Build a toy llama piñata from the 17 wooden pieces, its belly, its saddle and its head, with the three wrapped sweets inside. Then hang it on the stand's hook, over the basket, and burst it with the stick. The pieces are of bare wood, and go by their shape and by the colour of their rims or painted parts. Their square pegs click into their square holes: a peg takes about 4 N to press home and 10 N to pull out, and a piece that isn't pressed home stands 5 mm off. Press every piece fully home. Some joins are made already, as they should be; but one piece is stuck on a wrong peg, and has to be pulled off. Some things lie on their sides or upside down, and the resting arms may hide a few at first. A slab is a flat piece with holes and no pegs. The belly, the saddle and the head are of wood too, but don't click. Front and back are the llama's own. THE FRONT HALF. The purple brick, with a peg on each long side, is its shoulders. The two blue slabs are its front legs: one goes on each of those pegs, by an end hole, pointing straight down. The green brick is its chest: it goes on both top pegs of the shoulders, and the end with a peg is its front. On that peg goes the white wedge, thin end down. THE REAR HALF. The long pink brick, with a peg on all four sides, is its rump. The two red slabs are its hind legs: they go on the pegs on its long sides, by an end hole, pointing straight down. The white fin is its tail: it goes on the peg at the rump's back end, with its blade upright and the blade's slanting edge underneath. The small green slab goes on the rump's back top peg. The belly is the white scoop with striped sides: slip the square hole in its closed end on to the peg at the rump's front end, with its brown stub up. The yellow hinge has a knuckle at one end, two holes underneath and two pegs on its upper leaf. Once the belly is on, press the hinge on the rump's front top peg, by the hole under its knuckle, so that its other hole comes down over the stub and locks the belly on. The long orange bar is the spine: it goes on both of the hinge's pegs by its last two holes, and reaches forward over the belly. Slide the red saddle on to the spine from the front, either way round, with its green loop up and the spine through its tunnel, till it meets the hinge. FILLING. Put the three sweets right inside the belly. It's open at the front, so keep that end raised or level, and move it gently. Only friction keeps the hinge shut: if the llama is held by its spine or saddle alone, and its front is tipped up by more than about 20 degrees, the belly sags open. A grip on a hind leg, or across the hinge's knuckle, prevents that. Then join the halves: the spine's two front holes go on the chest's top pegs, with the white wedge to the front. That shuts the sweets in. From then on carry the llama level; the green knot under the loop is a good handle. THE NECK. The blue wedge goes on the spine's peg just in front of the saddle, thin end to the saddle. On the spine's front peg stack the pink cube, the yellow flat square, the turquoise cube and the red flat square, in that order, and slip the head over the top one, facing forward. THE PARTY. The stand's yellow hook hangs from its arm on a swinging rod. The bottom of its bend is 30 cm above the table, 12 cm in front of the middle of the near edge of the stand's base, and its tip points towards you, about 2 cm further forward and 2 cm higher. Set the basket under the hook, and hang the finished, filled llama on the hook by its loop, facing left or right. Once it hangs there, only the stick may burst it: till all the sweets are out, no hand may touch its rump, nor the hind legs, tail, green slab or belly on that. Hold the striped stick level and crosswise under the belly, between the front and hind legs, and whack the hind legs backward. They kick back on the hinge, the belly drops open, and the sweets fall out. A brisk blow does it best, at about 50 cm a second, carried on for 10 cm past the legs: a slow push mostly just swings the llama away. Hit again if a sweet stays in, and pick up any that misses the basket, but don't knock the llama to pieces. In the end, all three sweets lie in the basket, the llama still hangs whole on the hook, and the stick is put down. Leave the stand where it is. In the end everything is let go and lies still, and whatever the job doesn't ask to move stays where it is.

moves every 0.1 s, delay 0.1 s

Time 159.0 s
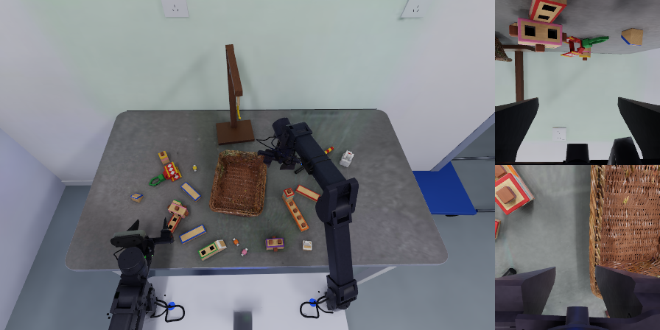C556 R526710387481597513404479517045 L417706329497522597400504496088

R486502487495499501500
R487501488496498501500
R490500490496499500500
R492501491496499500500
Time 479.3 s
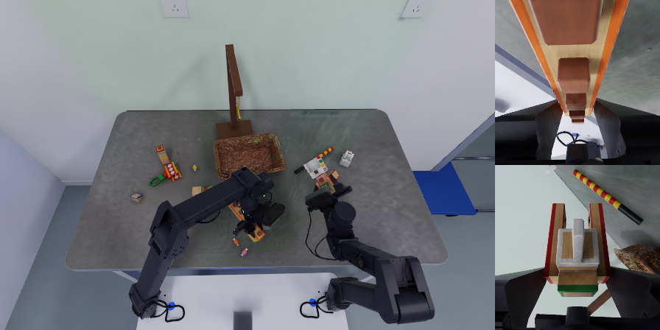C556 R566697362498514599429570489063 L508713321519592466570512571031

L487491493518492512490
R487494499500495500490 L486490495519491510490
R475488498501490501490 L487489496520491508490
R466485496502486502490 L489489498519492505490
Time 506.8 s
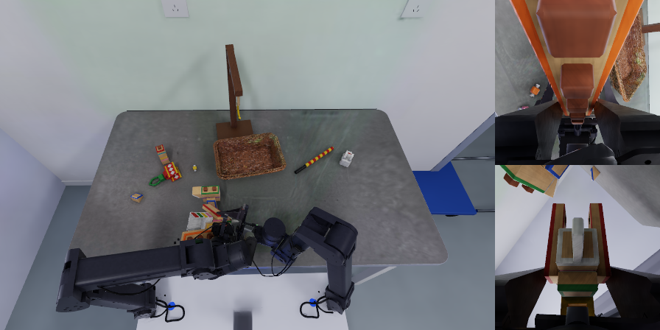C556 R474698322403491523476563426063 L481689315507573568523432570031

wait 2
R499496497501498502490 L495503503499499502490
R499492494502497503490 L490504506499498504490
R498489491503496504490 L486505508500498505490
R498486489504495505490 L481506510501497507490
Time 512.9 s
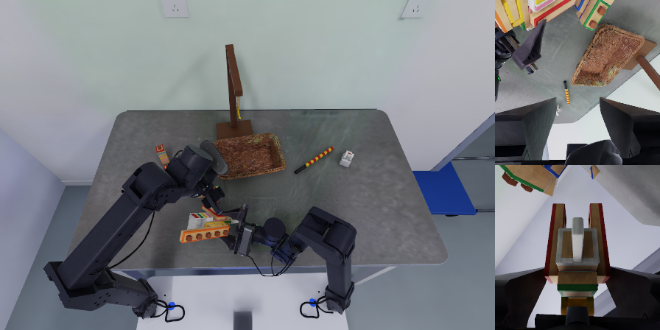C556 R474698322403490522477563426063 L476654337534580549446475580046

L501500500482463476500
L501500500477452469500
L501501500476449468500
L500501500476448468500
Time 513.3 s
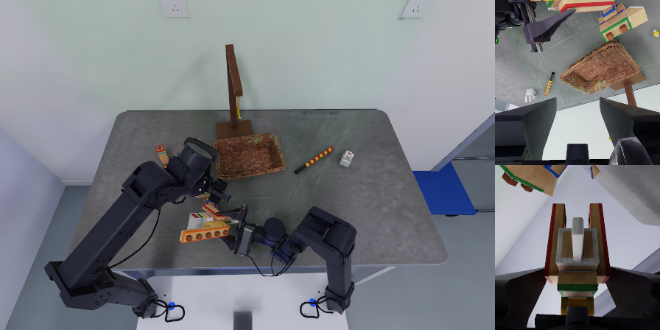C556 R474698322403490522477563426063 L475655337535580548413508549046

L500501501476448468500
L500501501476448468500
L499501501476448468500
L499501501485466479500
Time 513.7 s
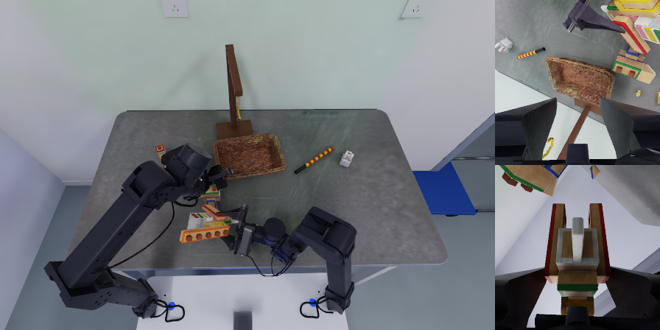C556 R474698322403490522477563426063 L476655335535580548415549481046

L499500501493484491500
L500500501498496498500
hold
L499502501
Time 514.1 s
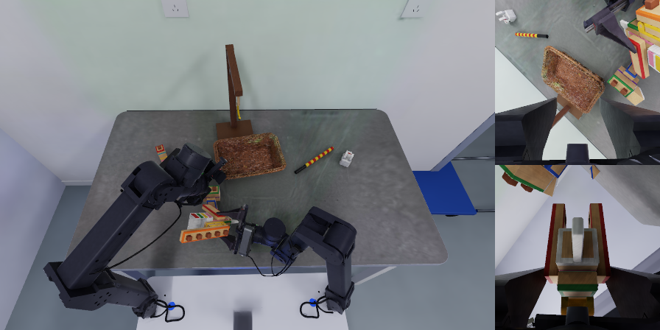C556 R474698322403490522477563426063 L476655335536580549429557459046

L499502501
L499502501
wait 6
L499500500492481489500
L499500500483462477500
L496504512485466481500
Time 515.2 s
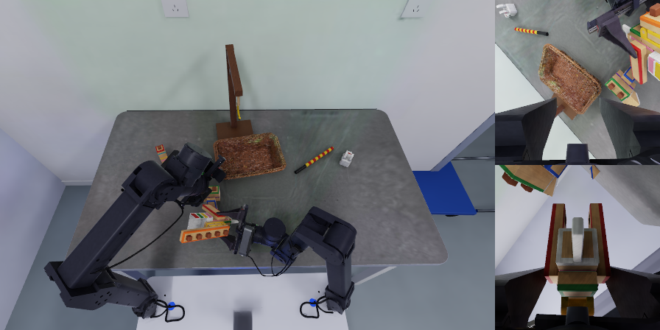C556 R474698322403490522477563426063 L476656335535580548440559446046

L493507523490478490500
L491511530493487496500
L490514531493489498500
L490512528494491498500
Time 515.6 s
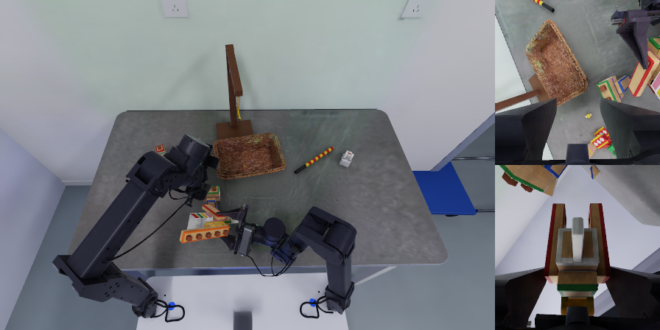C556 R474698322403490522477563426063 L473659344530583547466556424046

L489515526494491498500
L487516525493491499500
L486517526493491499500
L484519524493491499500
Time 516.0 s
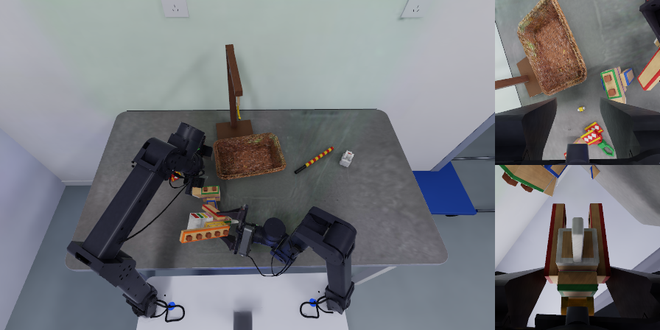C556 R474698322403490522477563426063 L467666356525587543478548415046

L482521523493491499500
L483520523494491499500
L482520522494491499500
L481521521494491499500
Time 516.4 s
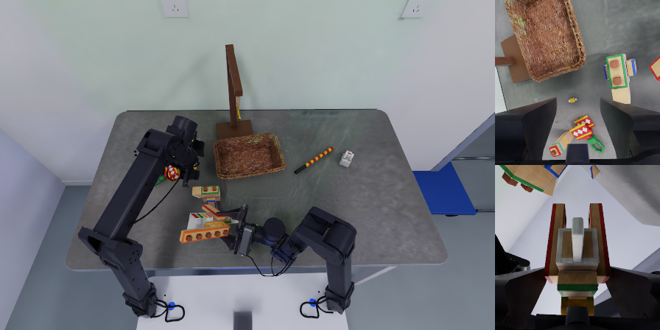C556 R474698322403490522477563426063 L460674363520590538487541410046

L481521521494492499500
L480521520494492499500
L478521518493491499500
L478521517493491499500
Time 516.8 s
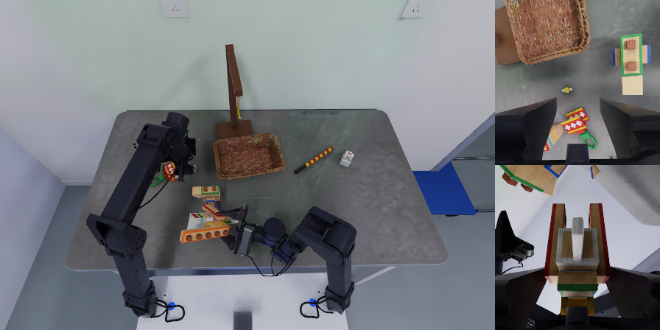C556 R474698322403490522477563426063 L452682371517593533497534406046

L477523514493491498500
L476524513493491498500
L475523513494491498500
L475524512494491498500
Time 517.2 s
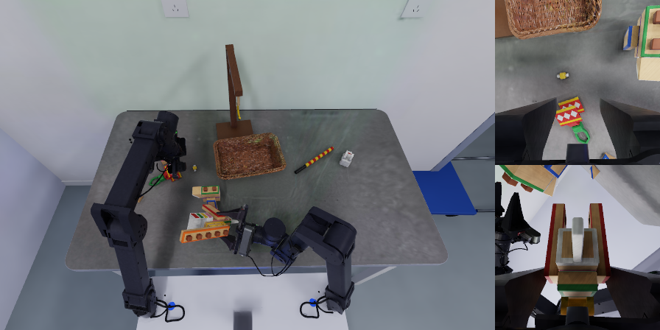C556 R474698322403490522477563426063 L442690377514595527509526404046

L475523512494491498500
L475523511494492498500
L474523509493492498500
L473523507493491497500
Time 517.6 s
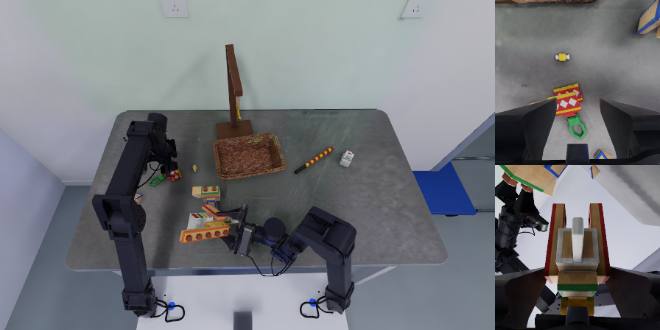C556 R474698322403490522477563426063 L432699382513597522521519404046

L474524505493491497500
L474525503494491497500
L474524503494491497500
L475523503494491497500
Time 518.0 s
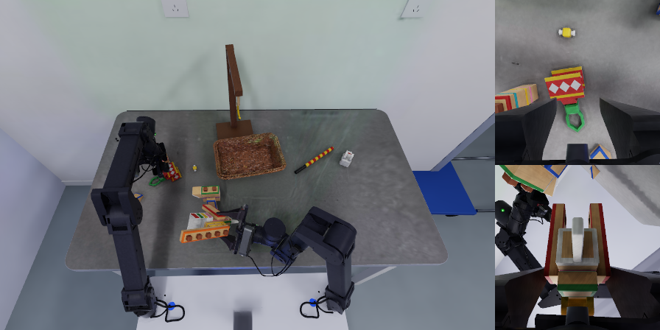C556 R474698322403490522477563426063 L421707384514598516532511406046

L484517502496494498500
L491514500497496498500
L493514500497497498500
L492517500496496498500
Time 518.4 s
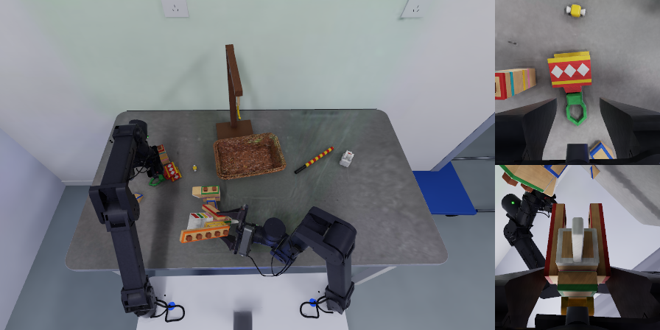C556 R474698322403490522477563426063 L414713385515598514539507408046

L492515500497496499500
L495512500498497499500
L496510499498498499500
L496510499498498498500
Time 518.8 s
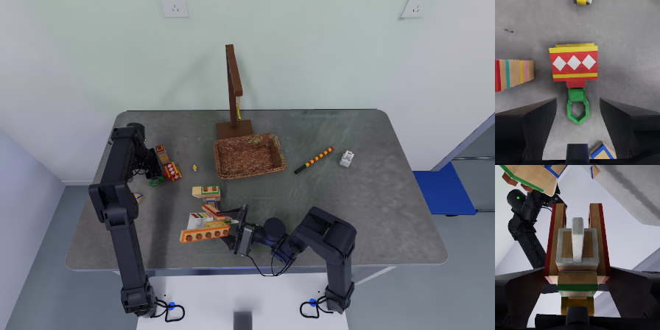C556 R474698322403490522477563426063 L411717385516598512542505409046

L496510499497498498500
L497510499497498499500
L498508498498498499500
L499505498
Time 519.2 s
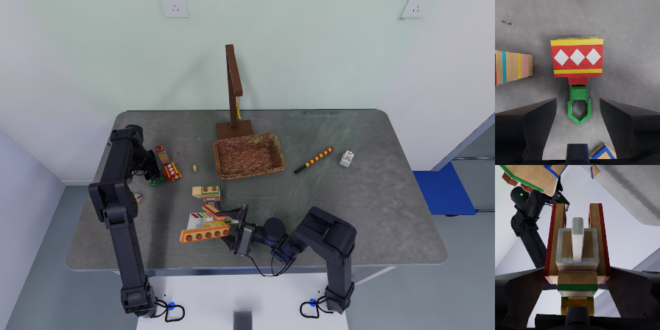C556 R474698322403490522477563426063 L409720385516598511544503410046

L500503499
hold
L501501499
L502501499
L502502498
L501502498
L502501499
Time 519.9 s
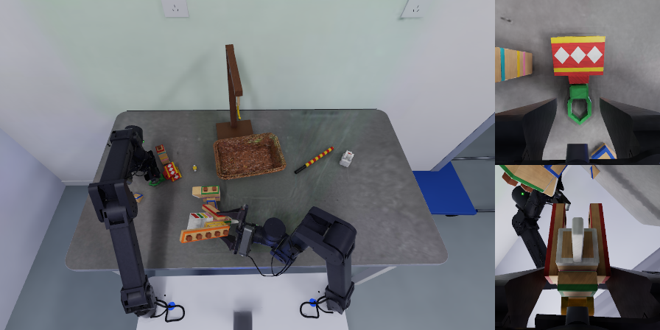C556 R474698322403490522477563426063 L409721385516598511544502410046

L501501499
L501501499
L502501498
L502501498
L502501498
L501501498
L501501498
L501501498
L501501498
L500509498
L499516499498499499500
L499513501
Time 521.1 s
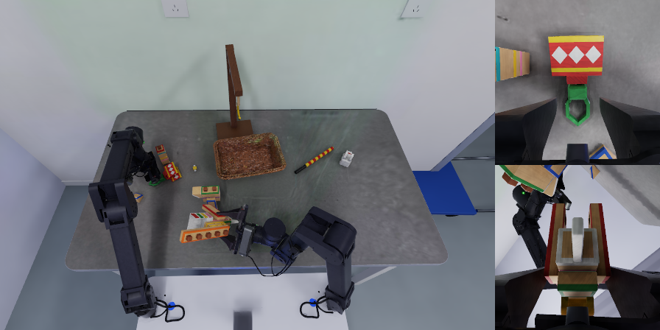C556 R474698322403490522477563426063 L409723385517598510545501411046

L500512502
L501512501
L501511501
L502510502
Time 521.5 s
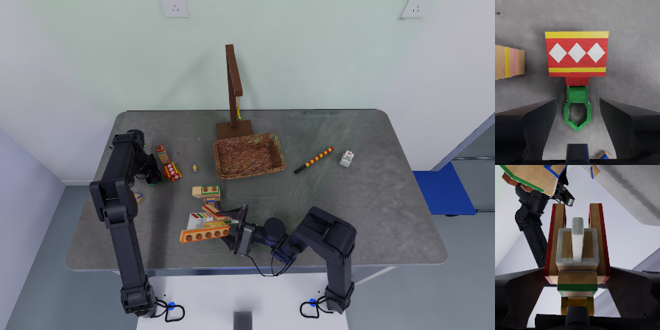C556 R474698322403490522477563426063 L409727385517598509545501411046

L502510502
L503510502
L502510501
L502509501
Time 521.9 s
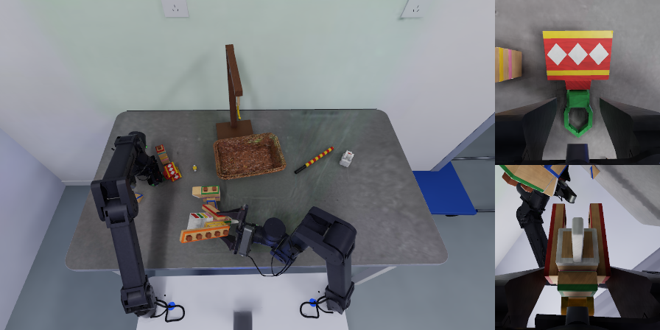C556 R474698322403490522477563426063 L409730385517598510545501411046

L502508501
L502505501500500500460
L501503501499500500460
L501502501499500500469
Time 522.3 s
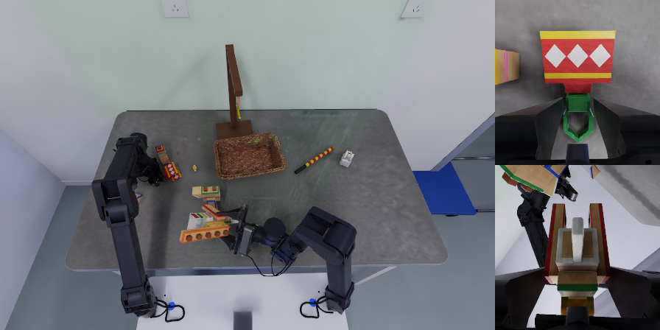C556 R474698322403490522477563426063 L410731386517598510545501411029

L501503500499500500475
L501503499500500500475
L501503499500500500475
L501502499
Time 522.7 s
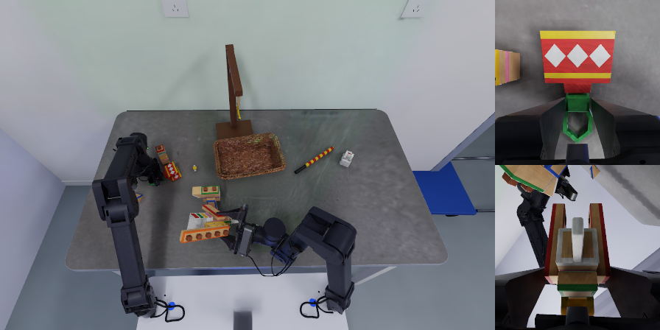C556 R474698322403490522477563426063 L410731386518598510546501411026

L501502499
L501503499
L501503499
L501502499
L501502500
L501503499
L501502499
L501502499
L501503499
L501502499
L501502499
L501503499
R501495502497501499490 L502490500500501500490
R502489504494501498490 L503477500500502501490
R505485506490502498490 L509470502504508502490
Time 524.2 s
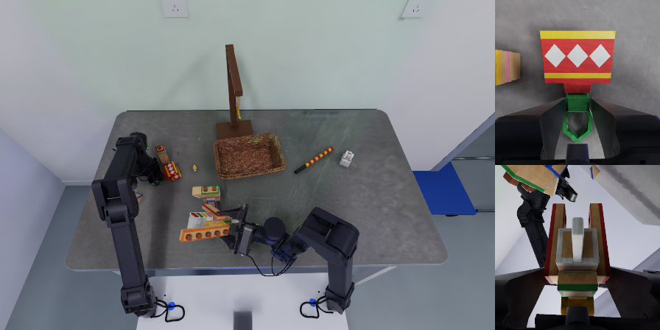C556 R474696322403491523477562425063 L410729386518598510545501411026

R507485508487503497490 L514470502507514503490
R511491508483504495490 L517476504509518504490
R515497507480505495490 L516481505510519504490
R517505505479505495490 L516485505510519505490
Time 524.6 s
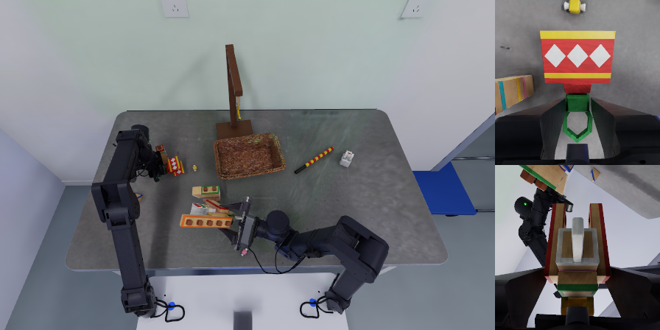C556 R478689325404498528475550417063 L415720387518597515530509405026

R519509504479505495490 L516484506511519505490
R520511502479505495490 L516483506512519505490
R520511501479506496490 L516483506512519505490
R520513499479507496490 L516483506512518506490
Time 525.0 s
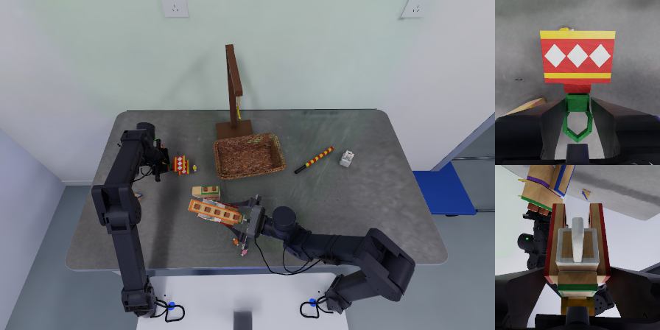C556 R485690327406512533471530409063 L421715388518596523507522403026

R521514498480507496490 L517483505512518506490
R522515497480507497490 L517482505512518506490
R522514497481507497490 L517482505512518506490
R522515495481508498490 L516482504513518507490
